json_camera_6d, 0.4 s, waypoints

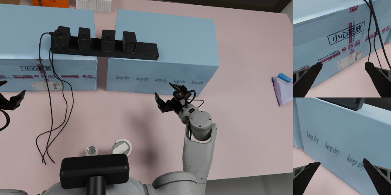R 75 -37 998, -50 -56 67, 84 -50 21, 82. L -509 -40 860, 15 -42 90, 89 46 6, 82. Camera 1056, 20 -45 -87
{"right": {"position": [0.075, -0.037, 0.998], "rotation": [-0.213, -0.666, -0.715, 0.842, -0.497, 0.212], "gripper": 0.082}, "left": {"position": [-0.509, -0.040, 0.860], "rotation": [0.437, -0.784, -0.441, 0.886, 0.459, 0.064], "gripper": 0.082}}

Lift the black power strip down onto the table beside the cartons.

{"right": {"position": [0.077, -0.070, 0.941], "rotation": [-0.586, -0.504, -0.634, 0.598, -0.797, 0.081], "gripper": 0.082}, "left": {"position": [-0.495, -0.070, 0.812], "rotation": [0.679, -0.577, -0.455, 0.667, 0.743, 0.053], "gripper": 0.082}}
